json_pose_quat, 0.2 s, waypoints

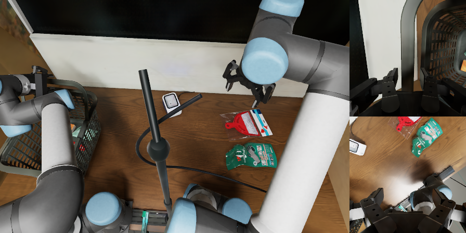R 276 -203 576, 0 0 -100, -66 -75 0, 85. L 446 532 411, 73 -6 -68, -68 5 -73, 40. Camera -145 -12 1081, 55 2 -83, 5 -100 1
{"right": {"position": [0.276, -0.203, 0.576], "rotation": [0.001, -0.936, 0.351, -0.001], "gripper": 0.085}, "left": {"position": [0.446, 0.532, 0.411], "rotation": [0.270, -0.625, 0.672, -0.292], "gripper": 0.040}}

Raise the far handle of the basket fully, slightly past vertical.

{"left": {"position": [0.448, 0.531, 0.412], "rotation": [0.132, -0.668, 0.718, -0.140]}}
